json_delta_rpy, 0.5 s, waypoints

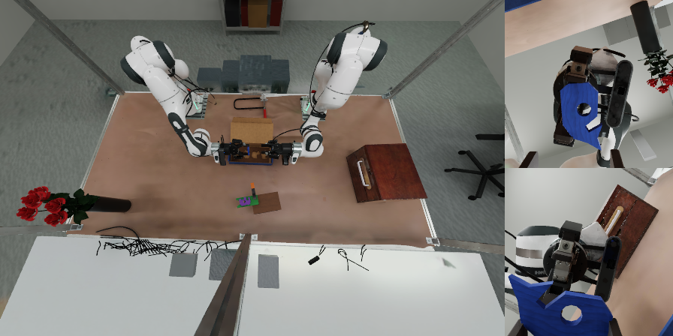R 459 -9 217, 1 100 1, 50 0 -87, 62. L 463 80 241, 0 -100 0, 95 0 30, 55. Camera 854 35 1063, -31 -2 -95, -2 100 -1

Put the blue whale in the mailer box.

{"right": {"position": {"x": -0.5, "y": 0.5, "z": 0.3}, "rotation": {"roll": -0.1, "pitch": 0.0, "yaw": 0.1}, "grip": 0.24}, "left": {"position": {"x": 8.1, "y": -71.3, "z": -23.7}, "rotation": {"roll": 0.3, "pitch": 0.2, "yaw": 0.3}}}
